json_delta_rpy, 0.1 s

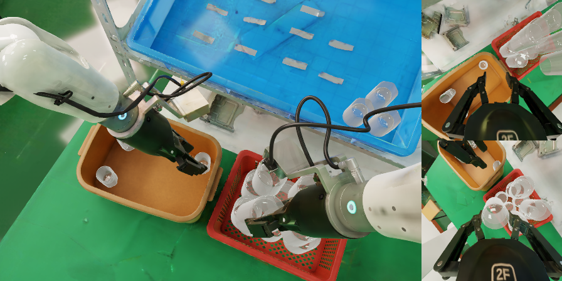R 393 -57 242, 3 32 -95, 75 -63 -19, 65. L 470 113 174, 17 -39 -91, -60 -77 22, 55. Camera 248 -7 886, 36 13 -92, 35 -94 0

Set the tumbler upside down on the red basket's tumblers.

{"right": {"position": {"x": 3.3, "y": -2.2, "z": -4.1}, "rotation": {"roll": -2.3, "pitch": -0.3, "yaw": -0.6}, "grip": 0.26}, "left": {"position": {"x": 6.1, "y": 2.9, "z": -9.0}, "rotation": {"roll": 2.0, "pitch": -0.6, "yaw": 0.5}, "grip": 0.56}}
